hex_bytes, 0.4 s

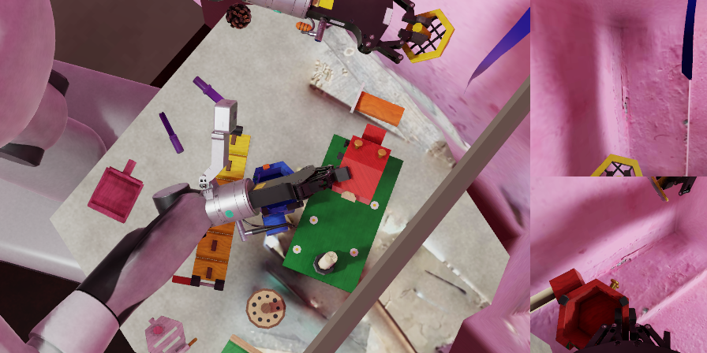R 107 1126 207, 92 -34 19, -23 -86 -45, 8. L 185 946 350, 96 10 -27, -27 1 -96, 13. Camera 1343, 0 98 18, 100 0 0

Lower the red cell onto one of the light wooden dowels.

80E829814800800800FFF5D87CE7BE79673B835FFF
